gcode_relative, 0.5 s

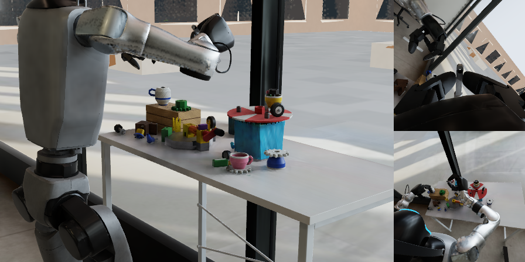R 370 2 299, 21 98 1, 69 -16 70, 8, tips -24 73 122, -22 87 115, -53 38 50. L 327 166 209, -6 -60 -80, 85 -45 27, 36, tips 22 60 122, 25 101 125, 50 39 48. Camera -589 -1060 372, 65 72 -22, 74 -67 1

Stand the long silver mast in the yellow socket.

T1 G91 G1 X1.6 Y27.6 Z-74.7 A2.6 B26.3 C3.7 S0.0
T2 G91 G1 X0.0 Y0.0 Z0.0 A0.0 B0.0 C0.0 S43.0
